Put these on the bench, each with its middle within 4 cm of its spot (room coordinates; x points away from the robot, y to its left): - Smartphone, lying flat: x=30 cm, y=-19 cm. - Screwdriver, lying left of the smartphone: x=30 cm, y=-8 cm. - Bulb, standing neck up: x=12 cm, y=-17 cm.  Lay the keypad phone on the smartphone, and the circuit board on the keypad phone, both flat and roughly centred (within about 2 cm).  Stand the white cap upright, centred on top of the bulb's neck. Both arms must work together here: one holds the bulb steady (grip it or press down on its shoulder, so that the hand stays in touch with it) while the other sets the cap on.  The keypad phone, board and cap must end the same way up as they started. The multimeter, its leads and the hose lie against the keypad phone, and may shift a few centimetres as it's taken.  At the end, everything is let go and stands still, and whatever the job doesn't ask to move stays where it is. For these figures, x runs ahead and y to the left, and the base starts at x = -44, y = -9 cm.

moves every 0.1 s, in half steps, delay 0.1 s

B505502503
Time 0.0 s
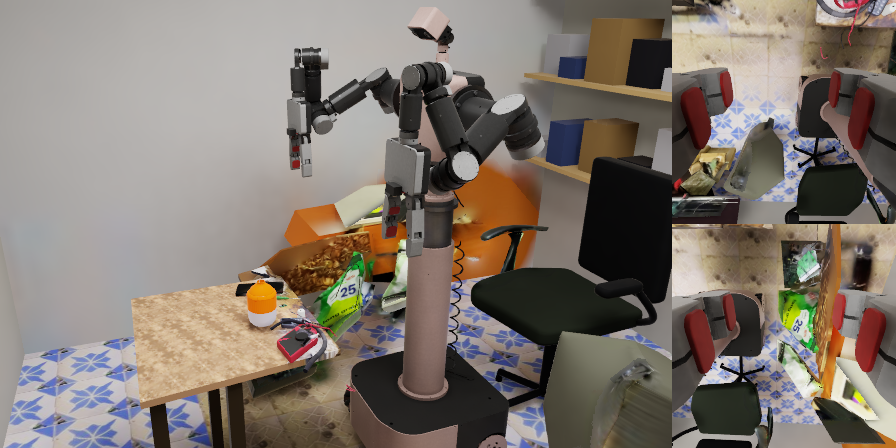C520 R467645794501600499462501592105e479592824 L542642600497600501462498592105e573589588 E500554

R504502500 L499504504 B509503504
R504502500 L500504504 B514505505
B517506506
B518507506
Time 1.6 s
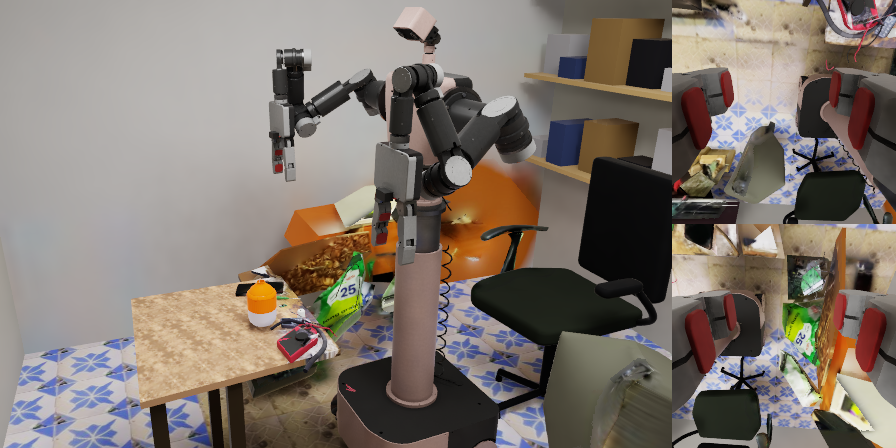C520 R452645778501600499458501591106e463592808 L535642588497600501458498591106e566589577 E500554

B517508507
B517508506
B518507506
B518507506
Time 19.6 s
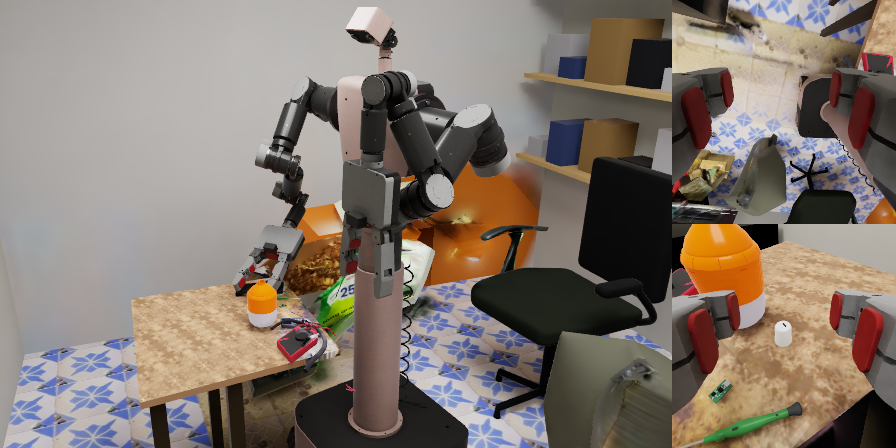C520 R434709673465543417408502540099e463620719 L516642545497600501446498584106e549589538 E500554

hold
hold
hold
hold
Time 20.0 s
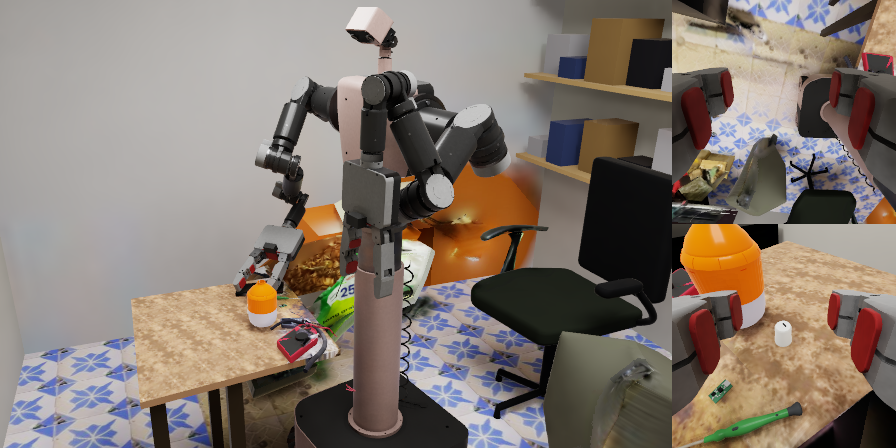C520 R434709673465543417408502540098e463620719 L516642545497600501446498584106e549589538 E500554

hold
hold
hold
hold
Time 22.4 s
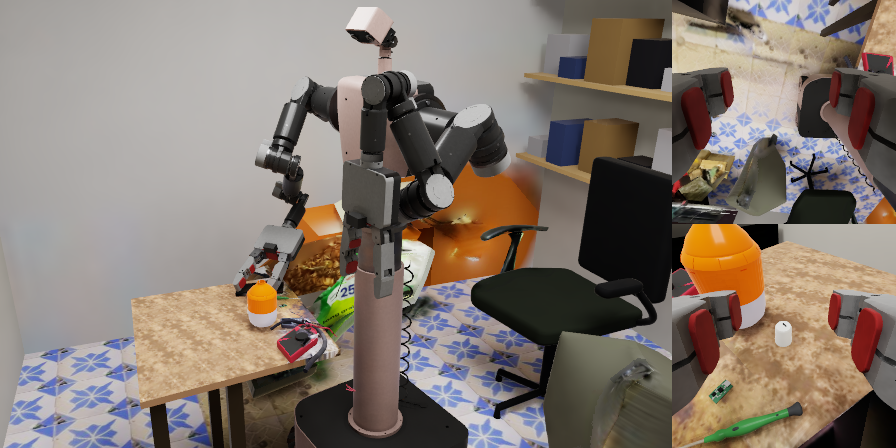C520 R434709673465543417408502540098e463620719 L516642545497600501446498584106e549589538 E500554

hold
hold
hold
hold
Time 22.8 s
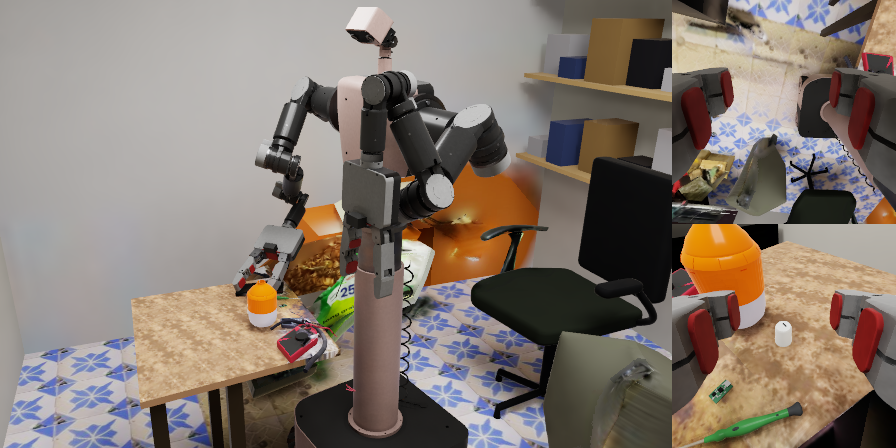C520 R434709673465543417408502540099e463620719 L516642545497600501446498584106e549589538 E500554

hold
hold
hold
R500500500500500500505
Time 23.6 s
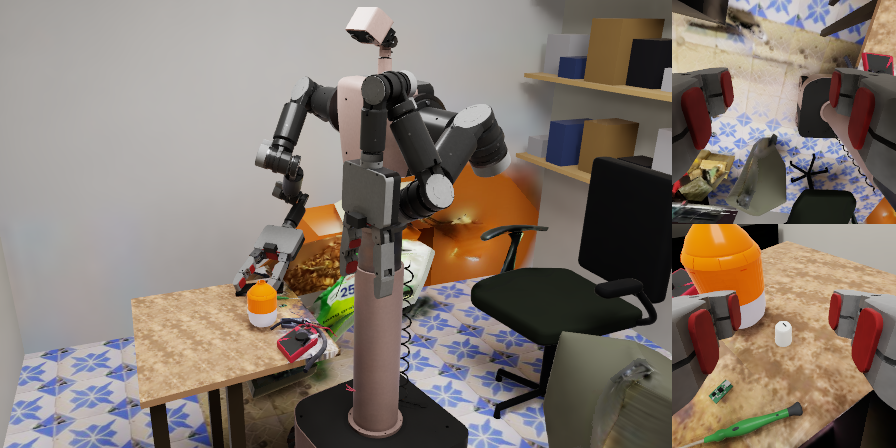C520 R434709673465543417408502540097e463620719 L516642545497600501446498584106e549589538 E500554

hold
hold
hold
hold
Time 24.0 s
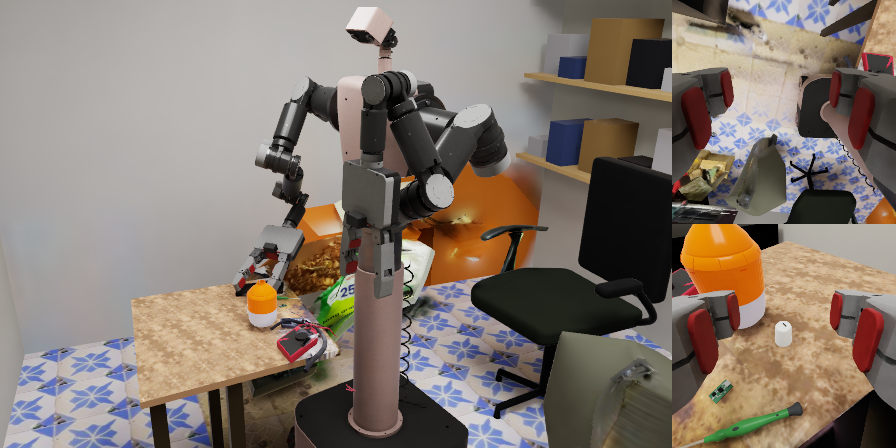C520 R434709673465543417408502540099e463620719 L516642545497600501446498584106e549589538 E500554

hold
hold
hold
hold
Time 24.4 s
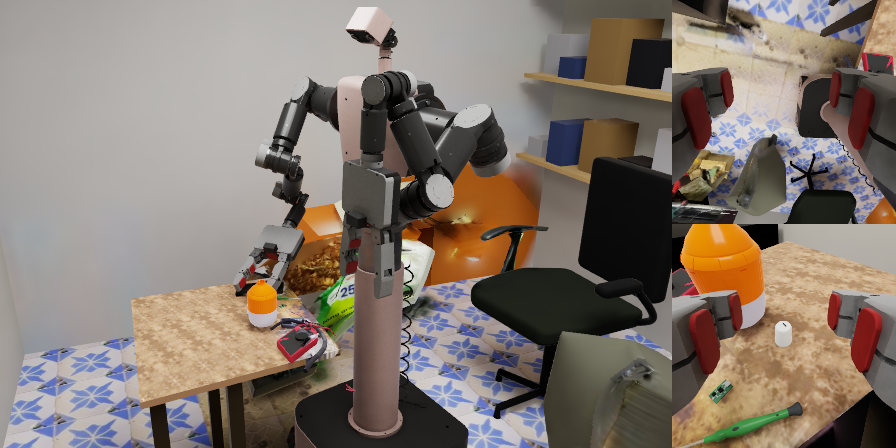C520 R434709673465543417408502540098e463620719 L516642545497600501446498584106e549589538 E500554

hold
hold
hold
hold
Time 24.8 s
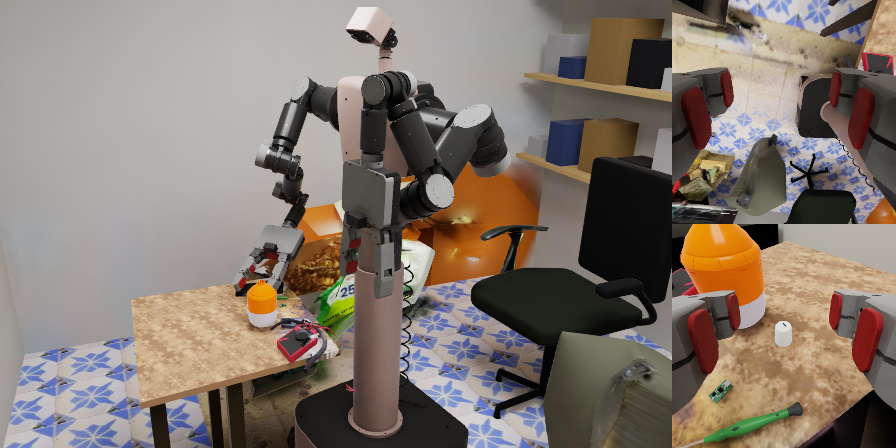C520 R434709673465543417408502540098e463620719 L516642545497600501446498584106e549589538 E500554

hold
hold
hold
hold
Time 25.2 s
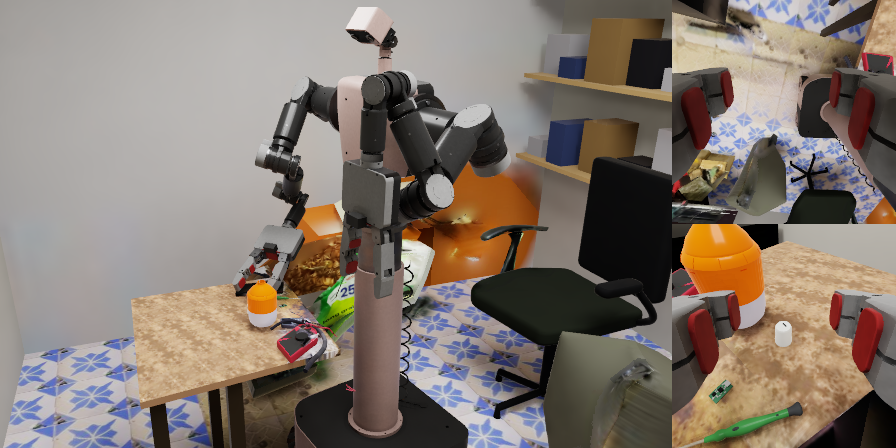C520 R434709673465543417408502540099e463620719 L516642545497600501446498584106e549589538 E500554

hold
hold
hold
hold
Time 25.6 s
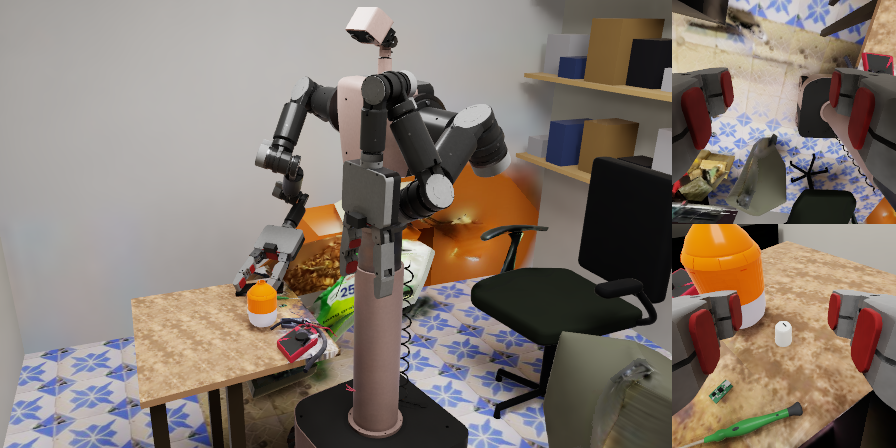C520 R434709673465543417408502540098e463620719 L516642545497600501446498584106e549589538 E500554

hold
hold
hold
hold
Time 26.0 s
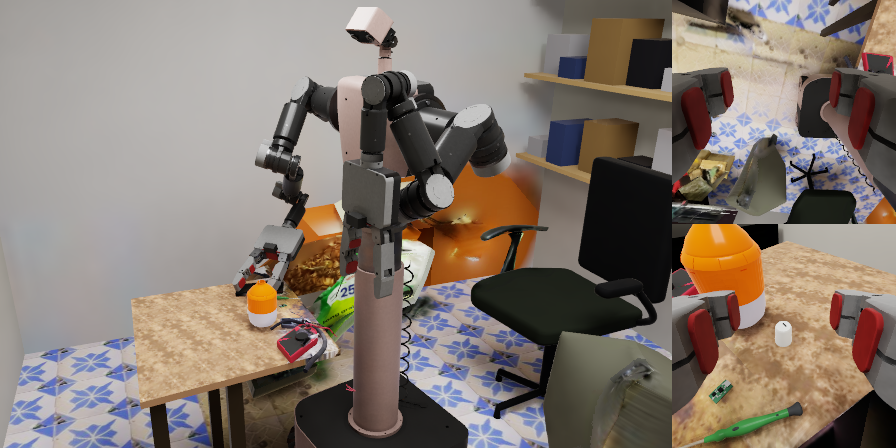C520 R434709673465543417408502540098e463620719 L516642545497600501446498584106e549589538 E500554

hold
R500500500498506499500e506500499
R498500503495518497500e515504498
R496500518494534494500e525508497
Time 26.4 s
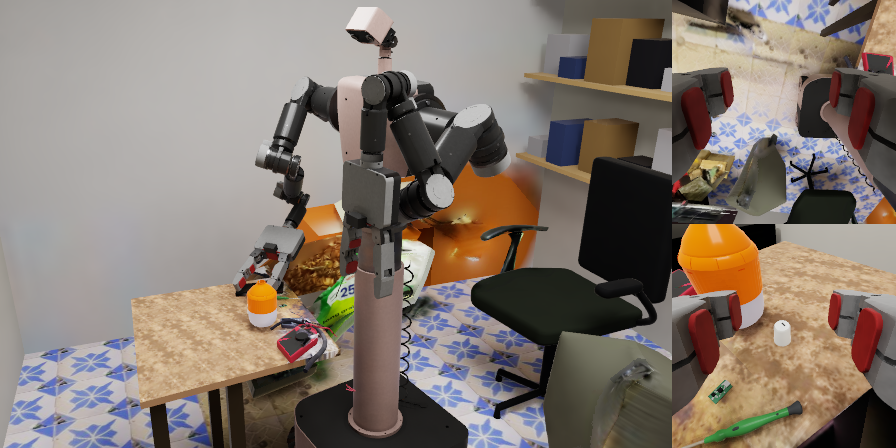C520 R434709673462543418410503544099e464620719 L516642545497600501446498584106e549589538 E500554

R495506539494550491500e534512498
R496514568498560492500e540514499
R503524601504564490500e542512497
R516528623511564490500e540512499
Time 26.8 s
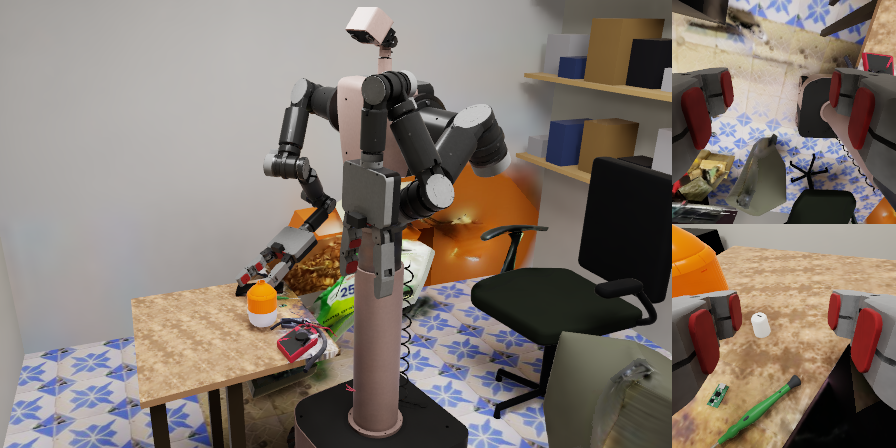C520 R432711684436543437433509574098e471623718 L516642545497600501446498584106e549589538 E500554

R527526627515556491500e534508498
R530520611515544491500e524506499
R524512571510526495505e514504500
R511506528504510498500e509502501
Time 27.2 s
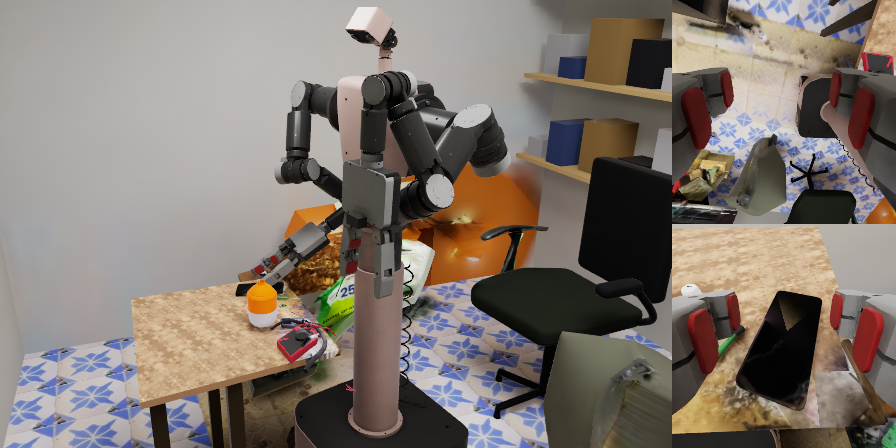C520 R436715708421552469465504594098e477624718 L516642545497600501446498584106e549589538 E500554

R502502504
hold
hold
hold
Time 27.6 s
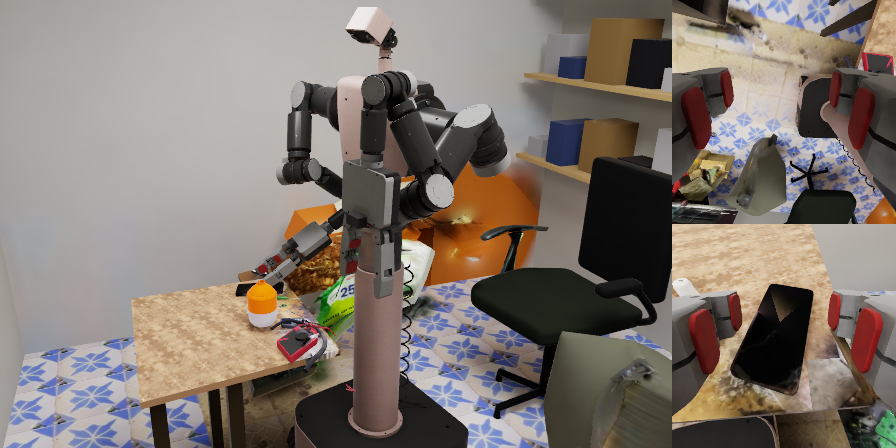C520 R437716710420553471468503595098e478624718 L516642545497600501446498584106e549589538 E500554

hold
hold
hold
hold
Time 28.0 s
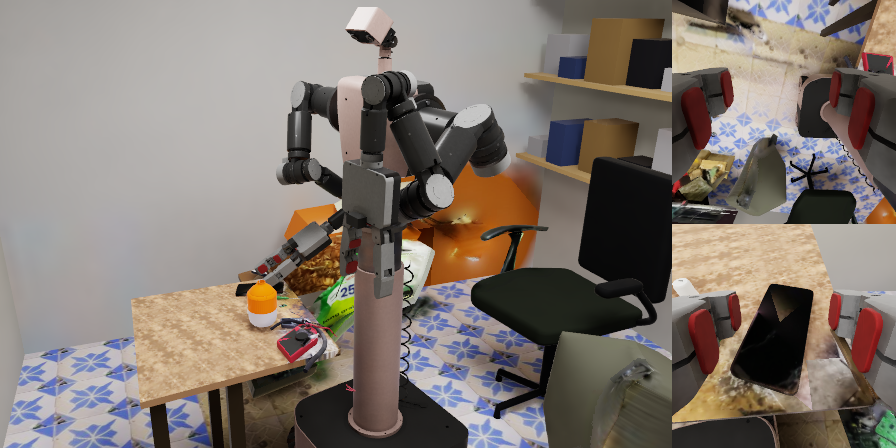C520 R437716710420553471468503595098e478624718 L516642545497600501446498584106e549589538 E500554

hold
hold
hold
hold
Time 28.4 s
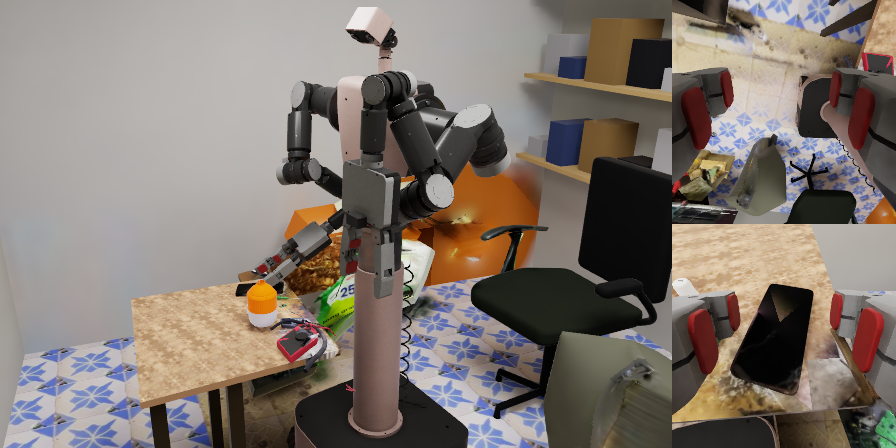C520 R437716710420553471468503595099e478624718 L516642545497600501446498584106e549589538 E500554

hold
hold
hold
hold
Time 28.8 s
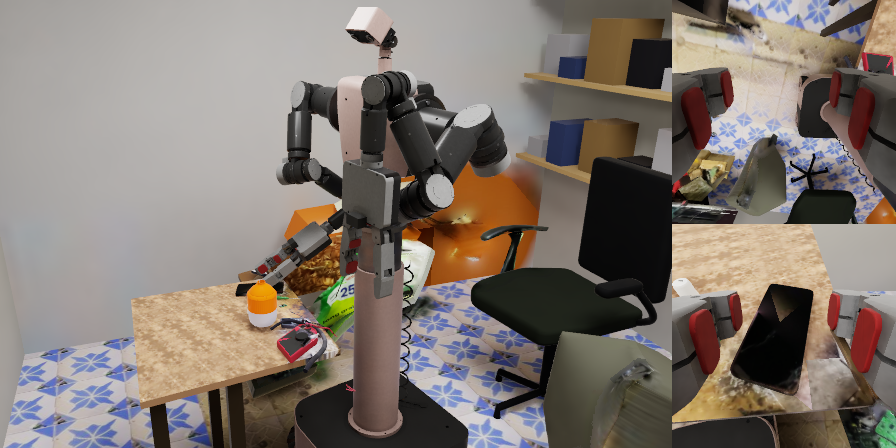C520 R437716710420553471468503595098e478624718 L516642545497600501446498584106e549589538 E500554

hold
R498512499
R497524498
R497520498
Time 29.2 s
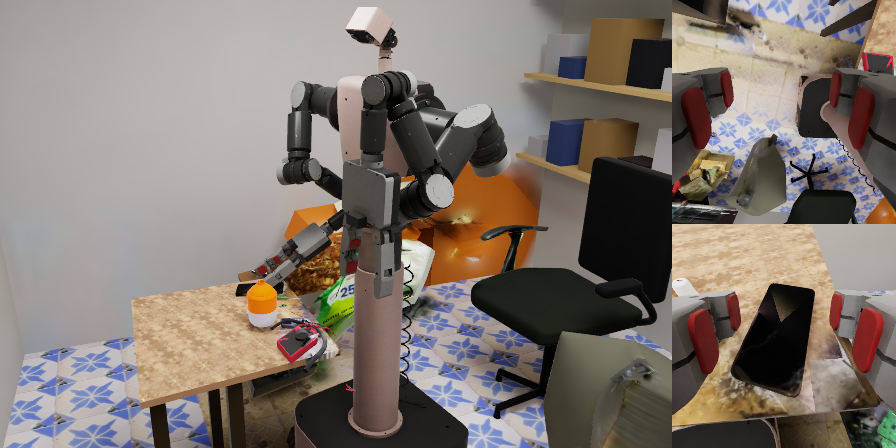C520 R437717709420553471468503595098e478625718 L516642545497600501446498584106e549589538 E500554

R496520500502502501500
R494524499e491518523
R497518498e485518524
R495508504500502500460
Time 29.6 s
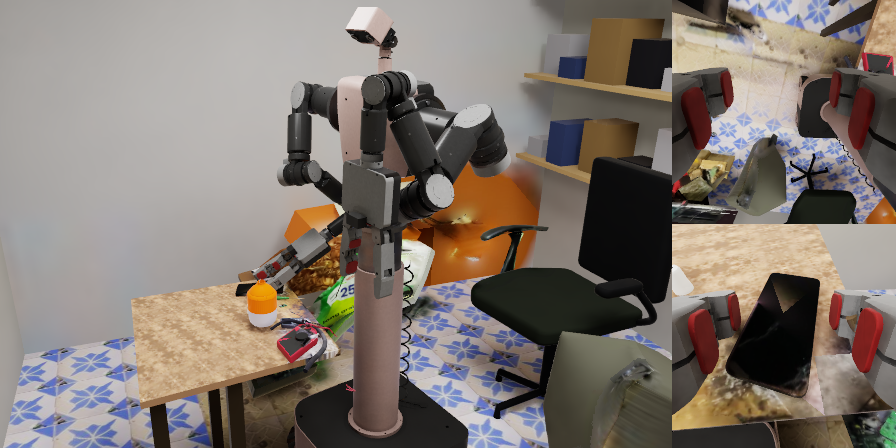C520 R436722708420553472468503595099e478627721 L516642545497600501446498584106e549589538 E500554

R498502503500500500460
R497500501500500500489
R498500499500500500506
R498500499500500500506
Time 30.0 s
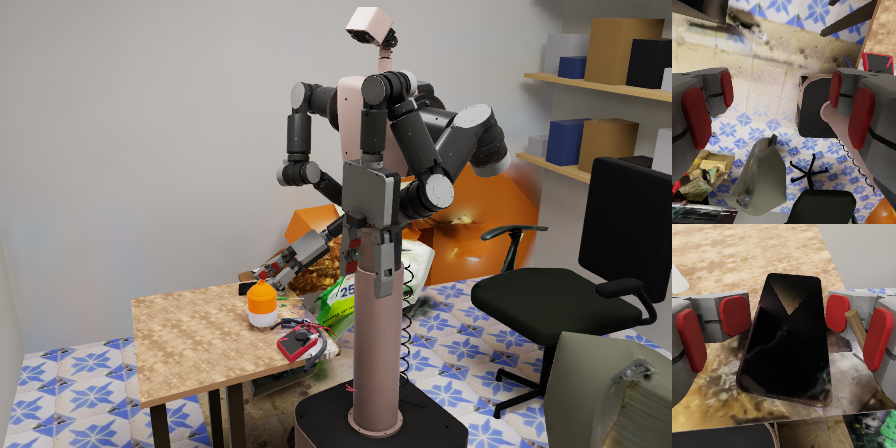C520 R436723709420553472469503595057e477628722 L516642545497600501446498584106e549589538 E500554

R498500499500500500506
R498500499500500500506e489506510
R498500499500500500506e486508510
R495484504500500500506
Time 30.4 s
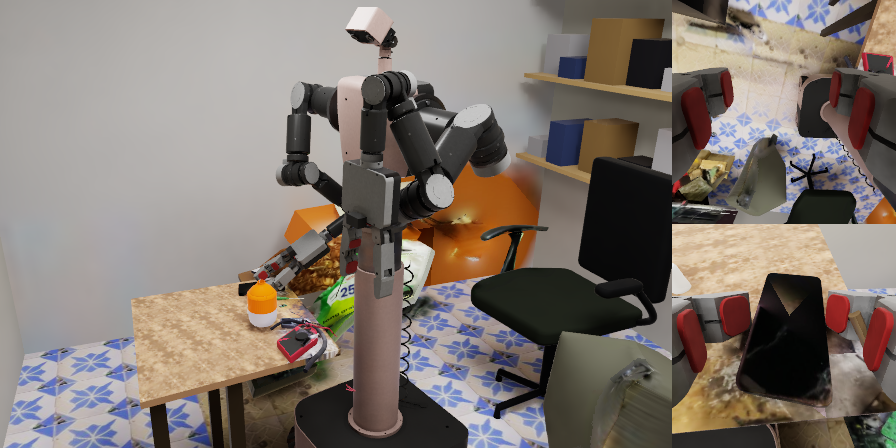C520 R436723708420553472469503595057e475628722 L516642545497600501446498584106e549589538 E500554

R497470501500500500506
R489456495500500500506
R481446493500500500506
R479456492500500500506
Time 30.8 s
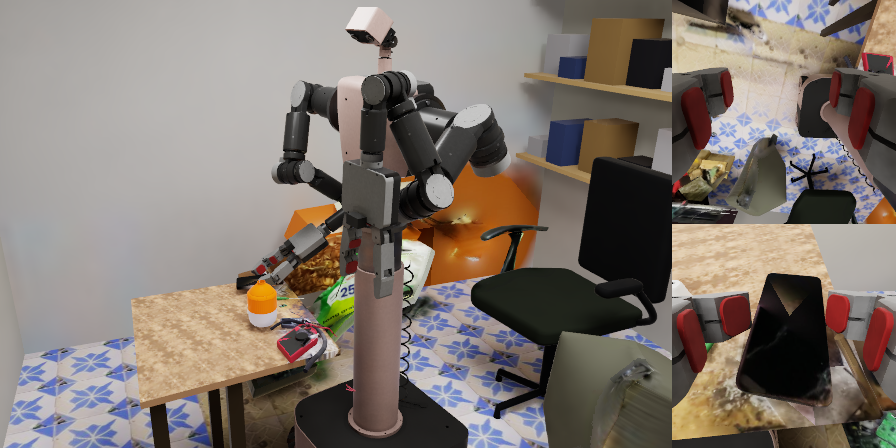C520 R434715709420553472469503595057e471626721 L516642545497600501446498584106e549589538 E500554

R483470494500500500506
R490486496500500500506e482498503
R497496498500500500506e490504508
R498500503500500500506
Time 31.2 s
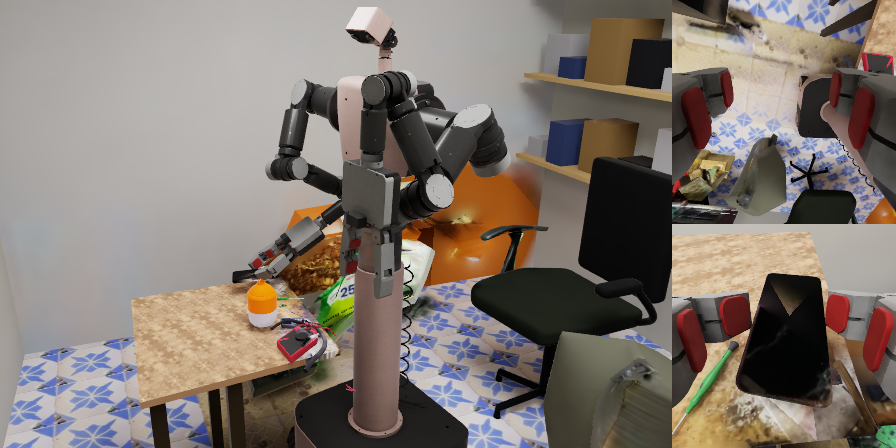C520 R432710707420553472468503595057e467623718 L516642545497600501446498584106e549589538 E500554

R499500502500500500506
R499500502500500500506
R500500500500500500506
R500500500500500500506
R500500500500500500506
R490504486497496501506e497496498
R457516455491486499506e479482492
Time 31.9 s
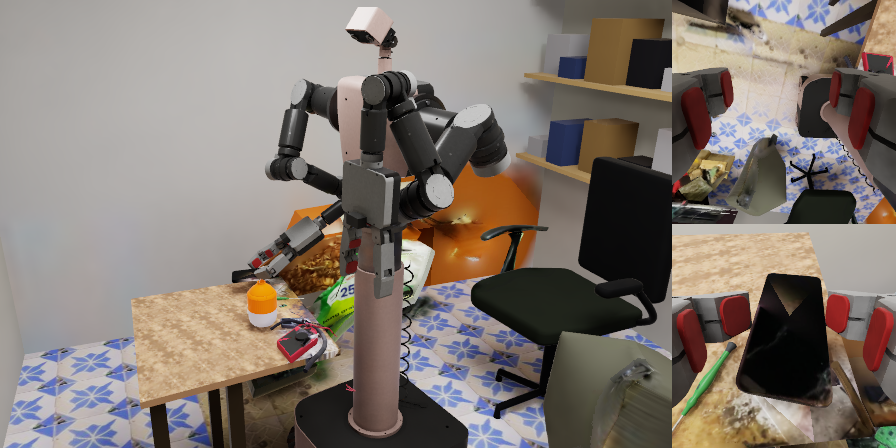C520 R431710707420553471468503595057e465622718 L516642545497600501446498584106e549589538 E500554

R419526426489474498506e460466485
R385522420494466501506e448454482
R370510436502466504506e446448485
R376500461509472505506e455452489
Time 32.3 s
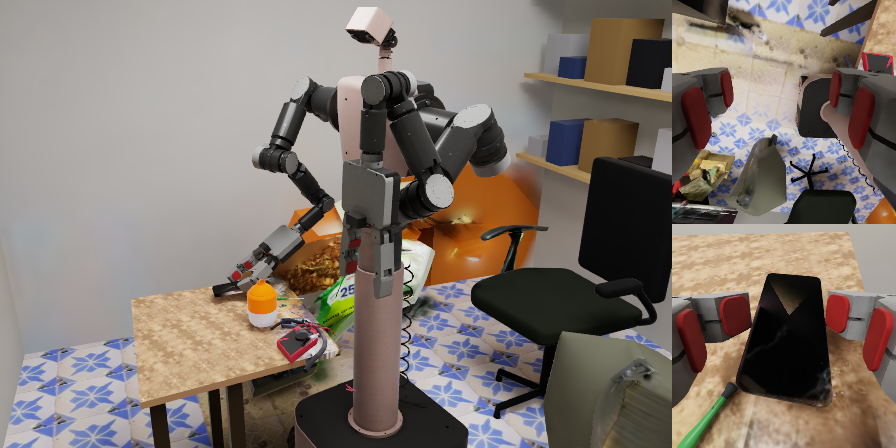C520 R414716693429553454450508586057e459616716 L516642545497600501446498584106e549589538 E500554

R412494483509484505506e472468492
R462494493504494505506e489488498
R494498499500498500506
R500500500500500500506
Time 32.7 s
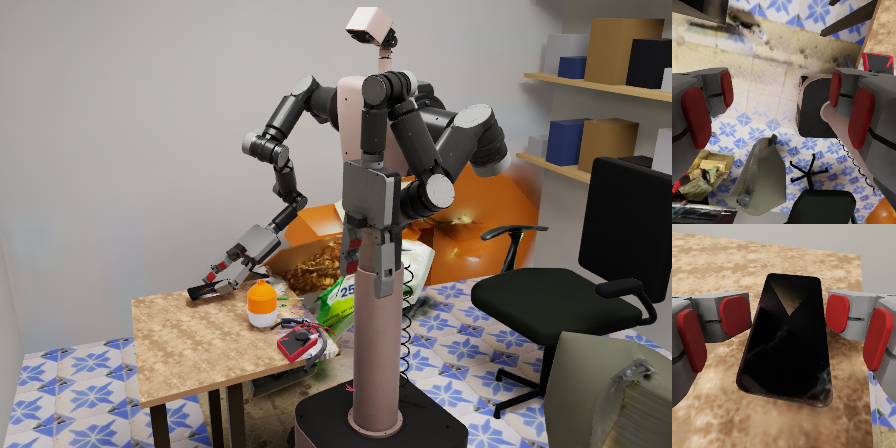C520 R399715690432553449442502581057e453610714 L516642545497600501446498584106e549589538 E500554

R499500502500500500506
R500500500500500500506
R500500500500500500506
R500500500500500500506
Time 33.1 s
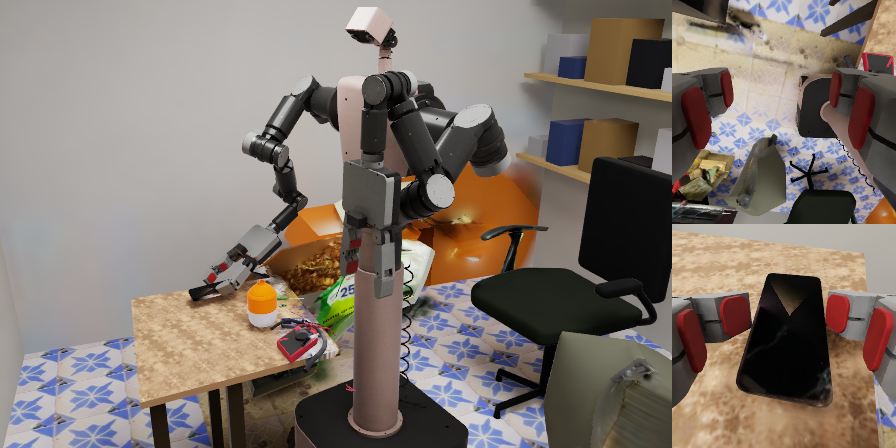C520 R399716689432553449441503581057e453610714 L516642545497600501446498584106e549589538 E500554

R500500500500500500506
R500500500500500500506
R496510500500500500506
R490522496500500500506
R492520497500500500506
R494520499500500500506
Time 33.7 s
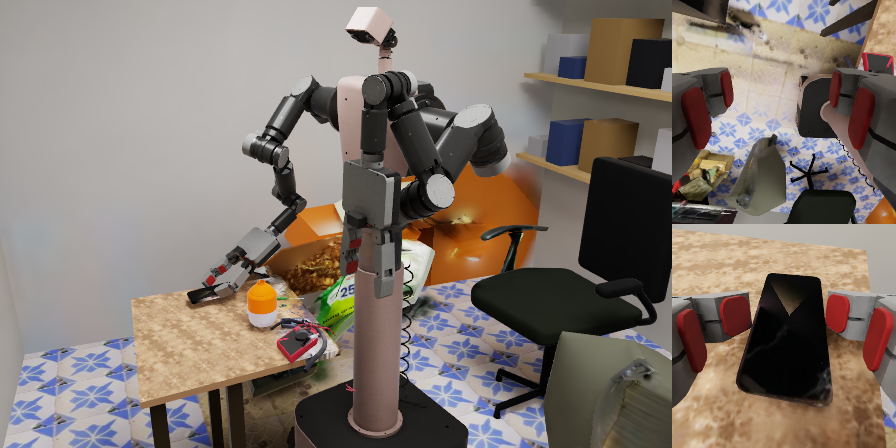C520 R398718689432553449441503581057e453611715 L516642545497600501446498584106e549589538 E500554

R492524497500500500506
R495518497500500500506
R498508499500500500540
R502502501500500500540
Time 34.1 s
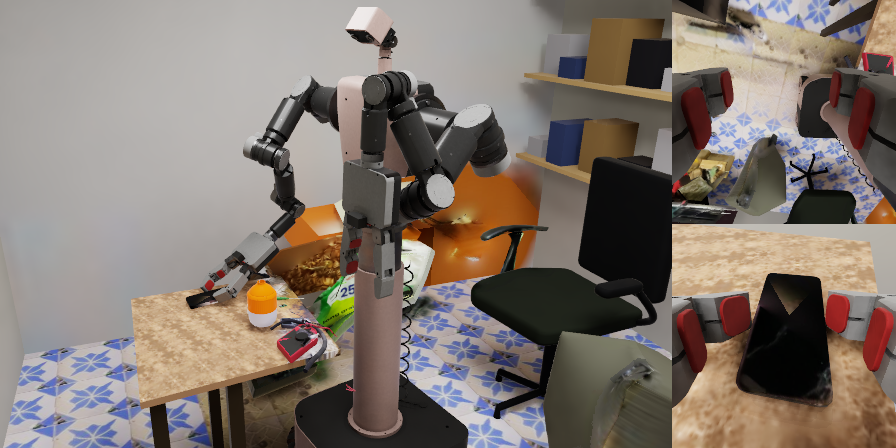C520 R397722688432553449442503581064e453614717 L516642545497600501446498584106e549589538 E500554

R502500501502500501535
R502500501500500500521
R502500501500500500507
hold
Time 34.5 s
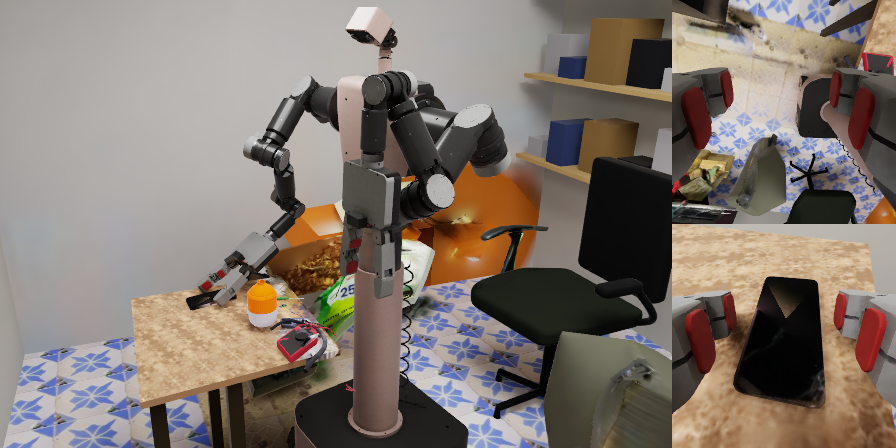C520 R397722689432553449442503581106e453613717 L516642545497600501446498584106e549589538 E500554

R501480503
R497460505
R478444524499500502496
R464438546
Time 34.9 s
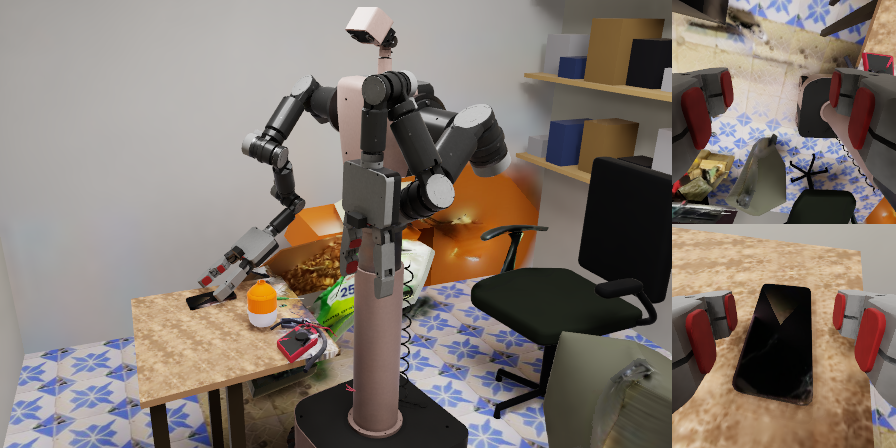C520 R396716691432553449442502581103e451611716 L516642545497600501446498584106e549589538 E500554

R453440560500500500496
R448440564
R451446564502500501496
R456450560
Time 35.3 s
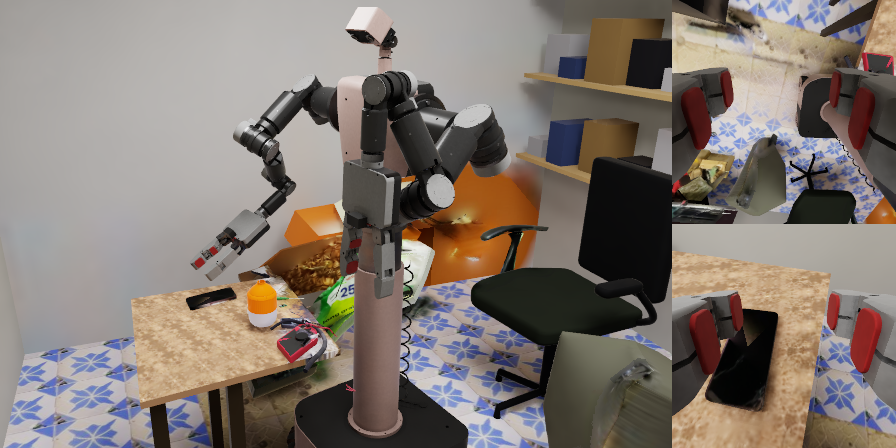C520 R387704703432553449441503581088e444605717 L516642545497600501446498584106e549589538 E500554

R467464541
R478476528
R490490513
R496496502
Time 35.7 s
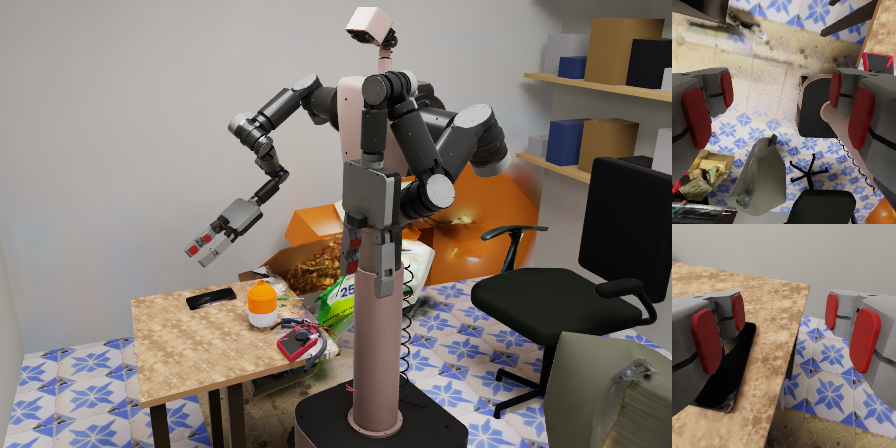C520 R382697710432553449441502581091e439602720 L516642545497600501446498584106e549589538 E500554

hold
hold
hold
hold
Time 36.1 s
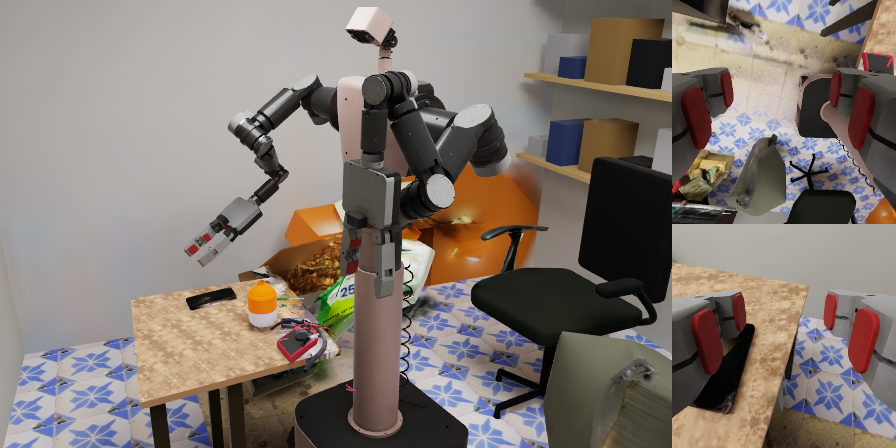C520 R381697710432553449441502581088e439602721 L516642545497600501446498584106e549589538 E500554

hold
hold
hold
hold
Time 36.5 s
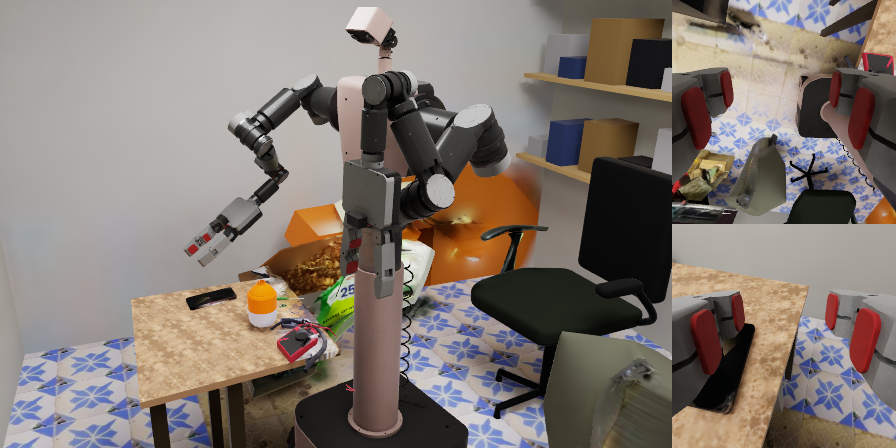C520 R381697710432553449441502581091e439602721 L516642545497600501446498584106e549589538 E500554

hold
hold
hold
hold
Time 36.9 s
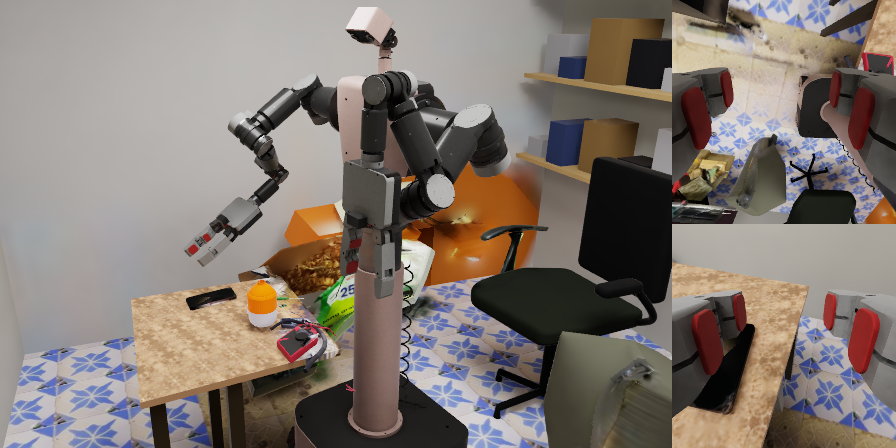C520 R381697710432553449441502581089e439602721 L516642545497600501446498584106e549589538 E500554

hold
hold
hold
hold
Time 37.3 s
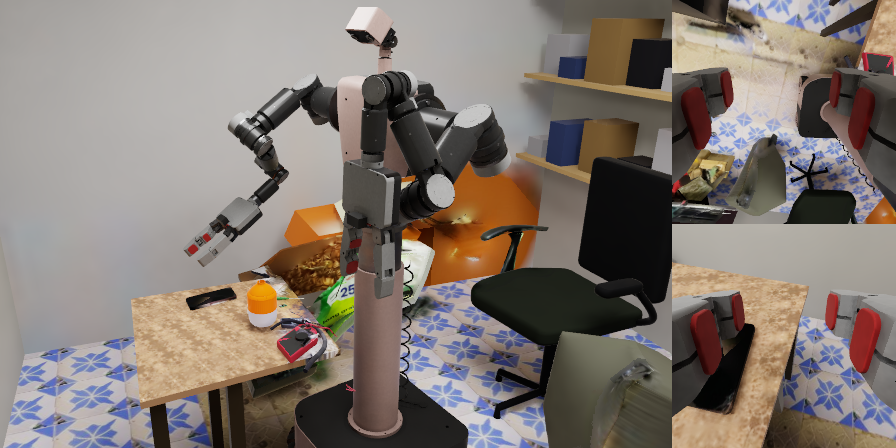C520 R381697710432553449441502581090e439602721 L516642545497600501446498584106e549589538 E500554

hold
hold
hold
hold
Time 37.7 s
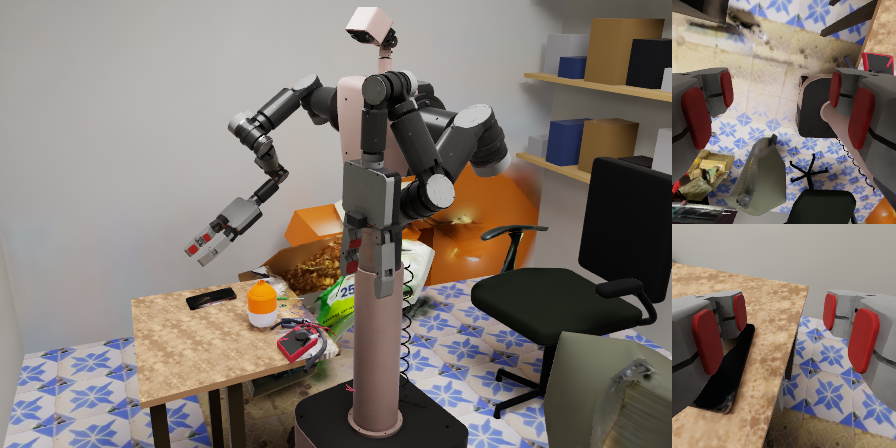C520 R381697710432553449441502581089e439602721 L516642545497600501446498584106e549589538 E500554

hold
hold
hold
hold
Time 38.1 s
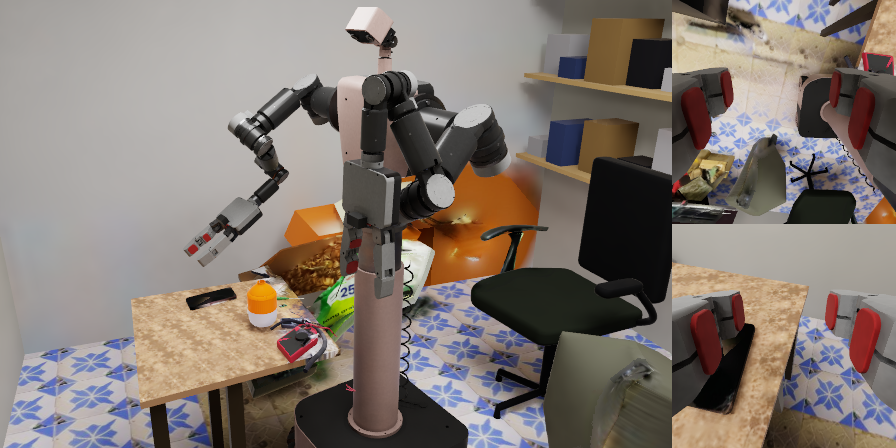C520 R381697710432553449441502581090e439602721 L516642545497600501446498584106e549589538 E500554

hold
hold
hold
hold
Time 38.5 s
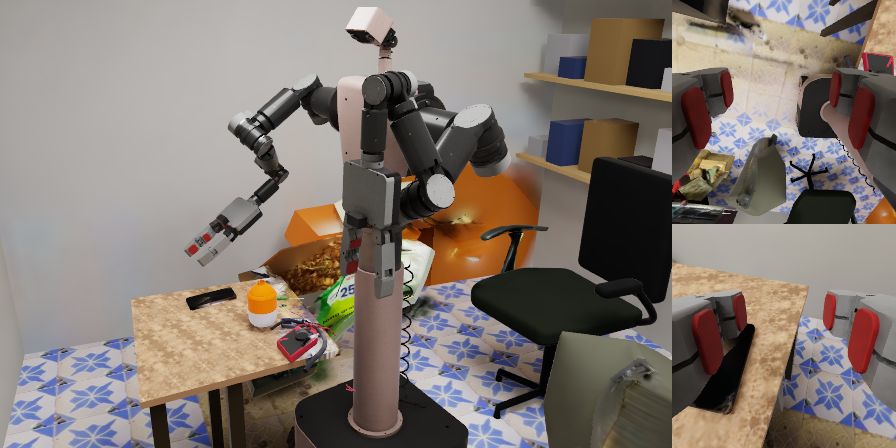C520 R381697710432553449441502581089e439602721 L516642545497600501446498584106e549589538 E500554

hold
hold
hold
hold
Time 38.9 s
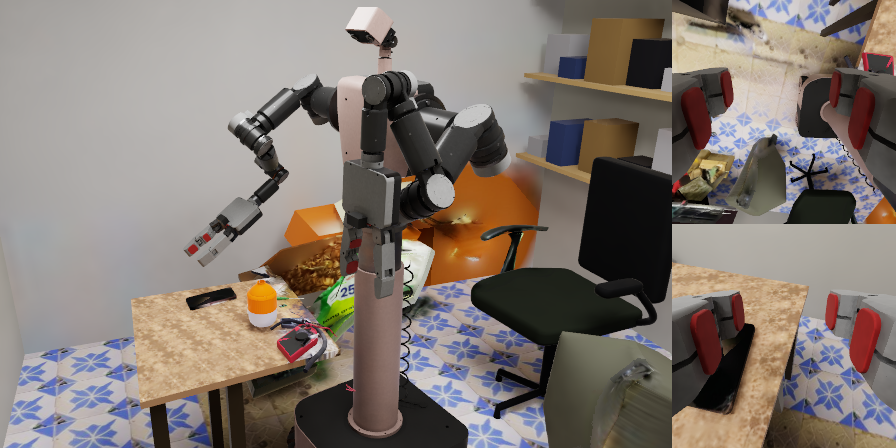C520 R381697710432553449441502581090e439602721 L516642545497600501446498584106e549589538 E500554

hold
hold
hold
hold
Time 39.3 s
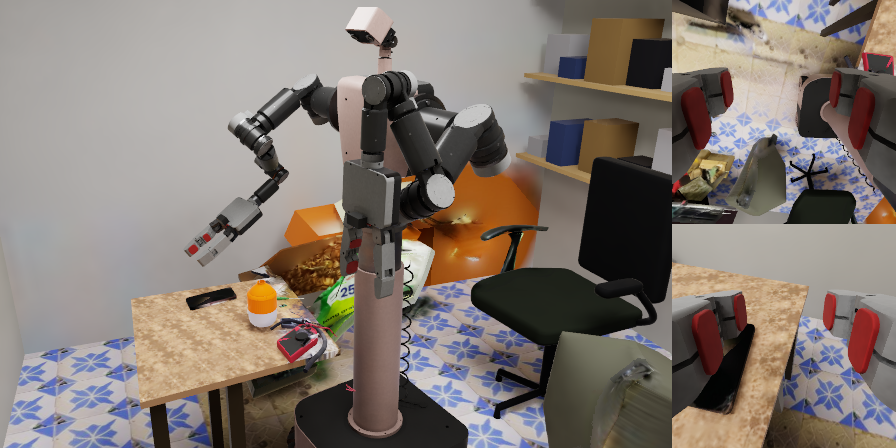C520 R381697710432553449441502581089e439602721 L516642545497600501446498584106e549589538 E500554

hold
hold
hold
hold
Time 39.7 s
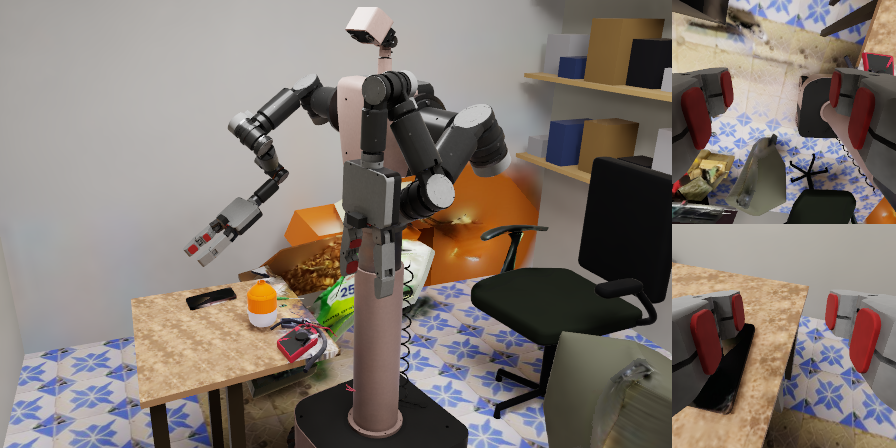C520 R381697710432553449441502581090e439602721 L516642545497600501446498584106e549589538 E500554

hold
hold
hold
hold
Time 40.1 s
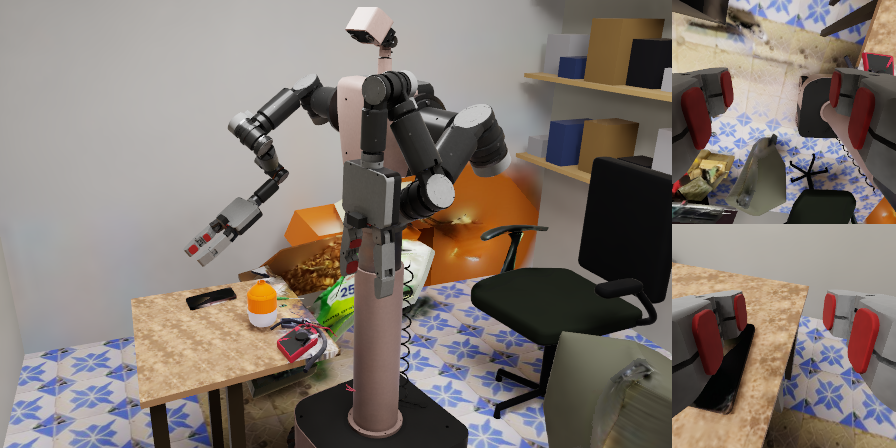C520 R381697710432553449441502581089e439602721 L516642545497600501446498584106e549589538 E500554

hold
hold
hold
hold
